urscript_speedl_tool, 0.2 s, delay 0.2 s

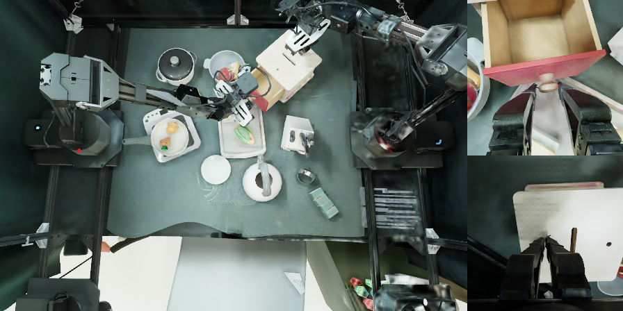R 206 823 482, -3 100 2, -75 -1 -66, 0. L 46 888 346, 55 73 40, 60 -1 -80, 23. Camera 946, -1 98 18, 100 1 0

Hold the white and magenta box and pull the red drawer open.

speedl(in_tool([0.000, -0.003, -0.001, 0.00, 0.00, 0.00]), a=5) # right
rq_move(255) # right
speedl(in_tool([-0.015, -0.001, -0.014, 0.00, 0.00, 0.00]), a=5) # left
rq_move(255) # left
